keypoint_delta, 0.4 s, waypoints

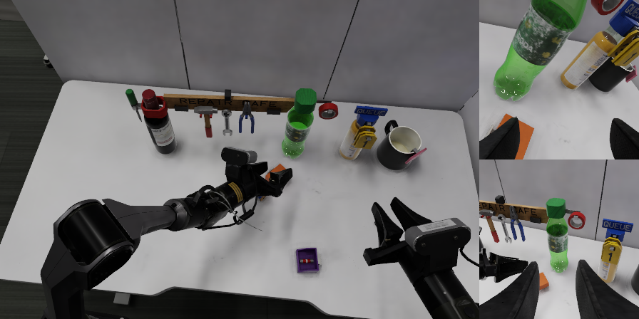R 241 590 213, -26 28 93, 97 5 25, 26. L 82 795 381, 72 38 58, 69 -52 -50, 69. Camera 938, 0 89 46, 100 0 0

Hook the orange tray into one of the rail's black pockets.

R499500500497500499506500501 L492535507474598462466514507
